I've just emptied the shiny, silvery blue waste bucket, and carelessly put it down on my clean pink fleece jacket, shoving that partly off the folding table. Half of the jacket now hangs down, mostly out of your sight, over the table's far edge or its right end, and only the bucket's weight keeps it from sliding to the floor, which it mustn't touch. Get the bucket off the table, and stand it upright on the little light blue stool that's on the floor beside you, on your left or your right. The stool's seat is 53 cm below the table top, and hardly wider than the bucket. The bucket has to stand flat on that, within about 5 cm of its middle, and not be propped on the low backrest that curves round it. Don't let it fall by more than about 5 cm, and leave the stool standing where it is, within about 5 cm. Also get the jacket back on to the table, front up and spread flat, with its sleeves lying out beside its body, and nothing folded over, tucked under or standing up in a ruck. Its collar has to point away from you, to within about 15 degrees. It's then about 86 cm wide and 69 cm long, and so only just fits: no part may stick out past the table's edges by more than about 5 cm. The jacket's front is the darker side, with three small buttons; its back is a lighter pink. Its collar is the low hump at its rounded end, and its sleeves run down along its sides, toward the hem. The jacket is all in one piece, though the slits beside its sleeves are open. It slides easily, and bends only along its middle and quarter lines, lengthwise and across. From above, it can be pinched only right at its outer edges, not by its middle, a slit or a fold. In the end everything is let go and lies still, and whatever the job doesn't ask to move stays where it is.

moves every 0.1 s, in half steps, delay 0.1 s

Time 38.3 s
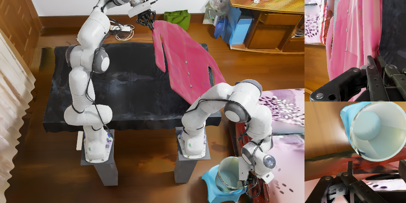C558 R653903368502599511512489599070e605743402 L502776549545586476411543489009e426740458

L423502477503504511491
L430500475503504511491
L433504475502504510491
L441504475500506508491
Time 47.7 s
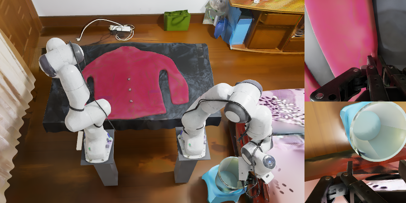C558 R653904369502599511512489599070e605744402 L362897540522597493405522521009e391752469

L497498503
hold
hold
hold
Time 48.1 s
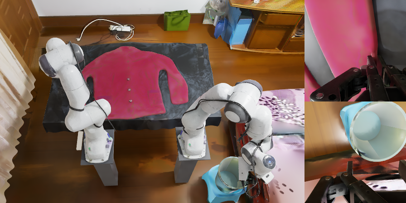C558 R653904369502599511512489599070e605744402 L361897541521598494405522521009e391752469

hold
hold
hold
hold
hold
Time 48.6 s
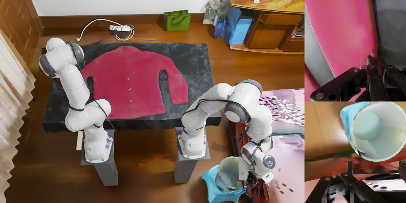C558 R653904369502599511512489599070e605744402 L361897541521598494405522521009e391752469

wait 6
L503500500500498500533
L503500500500498500533
L503500500500498500533
L503500500500500500521
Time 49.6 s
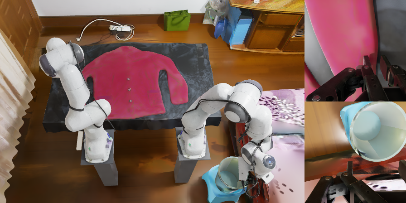C558 R653904369502599511512489599070e605744402 L362897541521598494405522520027e391752469

L501500499500502500508
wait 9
L497484497
L493468499
L488436492
L482406484
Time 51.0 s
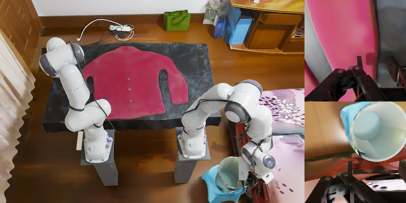C558 R653904369502599511512489599070e605744402 L362895542521598494405522521042e392751468

L480384451
L479374423
L484382403
L489394391
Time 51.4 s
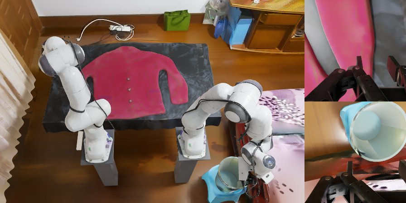C558 R653904369502599511512489599070e605744402 L359882538522597494405523521042e394746462

L497418404
L500436421
L502460445
L503478462
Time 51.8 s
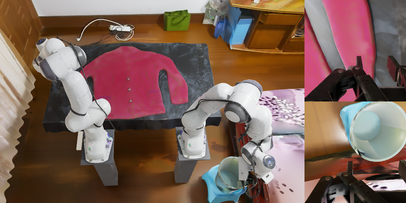C558 R653904369502599511512489599070e605744402 L358871528522597495405523520042e400739451

L501490473
L498494476
L497492480
L495492482
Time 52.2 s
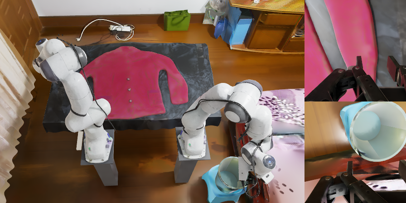C558 R653904369502599511512489599070e605744402 L358870526522597494405523521042e401737449

L497490483
L498490487
L500492492
L501496496
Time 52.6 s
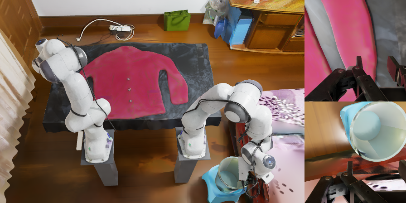C558 R653904369502599511512489599070e605744402 L358869524521598494405522521042e401737448

hold
hold
L500502503
L499502504
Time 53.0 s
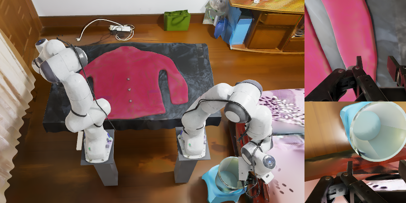C558 R653904369502599511512489599070e605744402 L358868524521598494405522521042e402737447

L499502504
L499502504
L499502504
L499502504
L499502504
L499502504
L499502504
L497502503
L497502503
L497502503
L497502503
L497502503
L497502503
L499502501
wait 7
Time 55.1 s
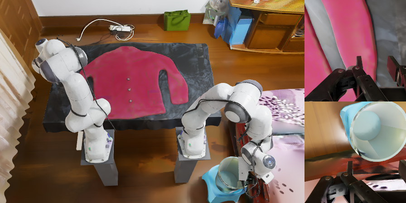C558 R653904369502599511512489599070e605744402 L358869524521598494405522521042e402737447

done
